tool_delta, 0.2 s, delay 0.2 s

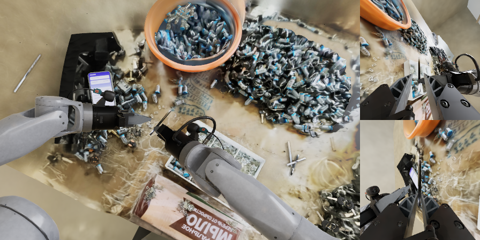R -66 807 228, -61 56 56, 48 83 -30, 5. L -97 792 250, 90 41 10, 41 -80 -43, 24. Camera 953, 0 95 30, 100 0 0

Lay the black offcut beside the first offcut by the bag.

R500500500500500500495 L499502507499500499500
